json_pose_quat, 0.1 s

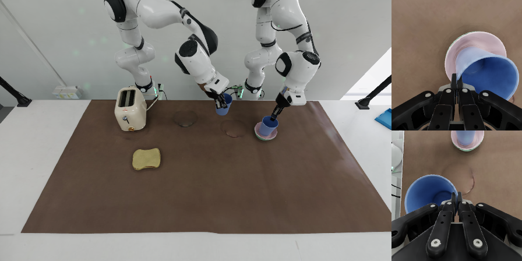R 427 113 213, -9 50 -86, 99 -2 -11, 5. L 418 393 107, 6 -6 -100, 76 -65 9, 3. Camera 993 -35 790, -59 1 -81, 0 100 1
{"right": {"position": [0.427, 0.113, 0.213], "rotation": [0.221, -0.699, -0.664, -0.146], "gripper": 0.005}, "left": {"position": [0.418, 0.393, 0.107], "rotation": [0.040, 0.907, 0.418, 0.015], "gripper": 0.003}}

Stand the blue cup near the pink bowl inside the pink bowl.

{"right": {"gripper": 0.000}, "left": {"position": [0.423, 0.392, 0.101], "rotation": [0.044, 0.909, 0.414, 0.019], "gripper": 0.000}}
